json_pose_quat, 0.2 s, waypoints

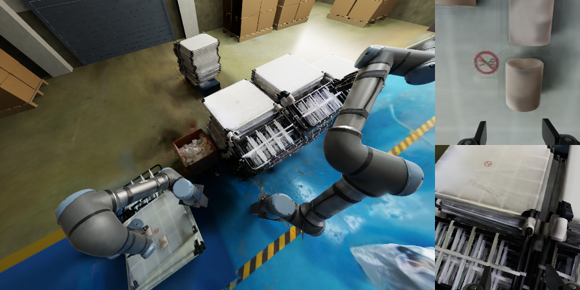R 614 -519 1118, 31 52 -80, 85 -52 0, 60. L -299 645 463, 20 15 -97, -73 68 -4, 62. Camera -105 3 1592, 49 14 -86, 15 -99 -7
{"right": {"position": [0.614, -0.519, 1.118], "rotation": [0.157, -0.827, -0.463, -0.278], "gripper": 0.060}, "left": {"position": [-0.299, 0.645, 0.463], "rotation": [0.120, -0.397, 0.910, 0.029], "gripper": 0.062}}

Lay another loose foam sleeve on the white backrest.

{"right": {"rotation": [0.156, -0.827, -0.463, -0.278]}, "left": {"position": [-0.188, 0.658, 0.467], "rotation": [0.068, -0.421, 0.903, -0.044], "gripper": 0.063}}
